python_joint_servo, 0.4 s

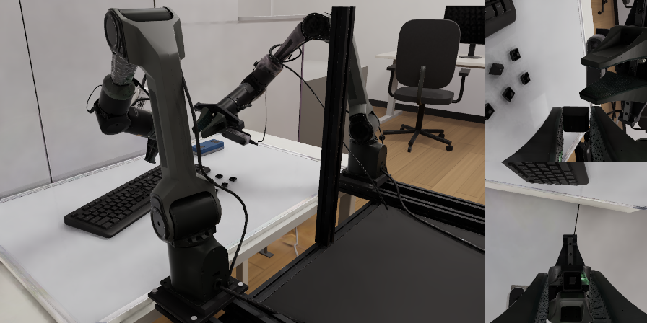R joints 14 110 -59 85 63 35, 318 -25 171, 1 93 -37, -98 -5 -17, 25. L joints -12 100 -50 -86 58 52, 311 48 181, 12 -90 -42, -13 -44 89, 16. Camera -427 667 480, 61 -70 -36, -75 -66 0
right.servo_j([0.244, 1.915, -1.023, 1.478, 1.107, 0.613])
right.gripper.move(0.025)
left.servo_j([-0.216, 1.744, -0.879, -1.500, 1.007, 0.907])
left.gripper.move(0.016)

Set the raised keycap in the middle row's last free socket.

right.servo_j([0.244, 1.915, -1.021, 1.478, 1.107, 0.576])
right.gripper.move(0.031)
left.servo_j([-0.188, 1.710, -0.913, -1.362, 0.970, 0.764])
left.gripper.move(0.000)
